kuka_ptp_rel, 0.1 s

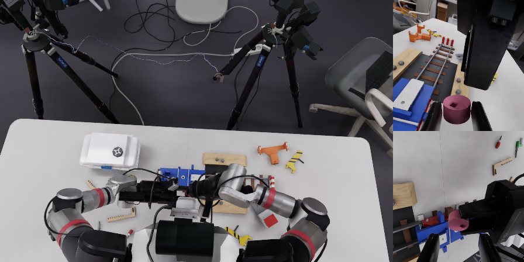R joints -44 -46 54 -116 121 -60 -24, 249 -10 172, -2 53 -85, 3 85 53, 45. L joints -45 49 -78 -80 -3 -37 41, 247 30 131, 5 -95 -31, -96 -13 25, 33. Camera 46 -34 1358, 37 2 -93, 5 -100 -1

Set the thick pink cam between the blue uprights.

R: PTP_REL {A1 0.73, A2 -1.92, A3 -0.78, A4 3.21, A5 -9.28, A6 3.63, A7 -12.77}
R: GRIP(46.1)
L: PTP_REL {A1 0.30, A2 1.89, A3 -0.31, A4 0.87, A5 3.08, A6 -2.67, A7 -4.75}
L: GRIP(0.0)
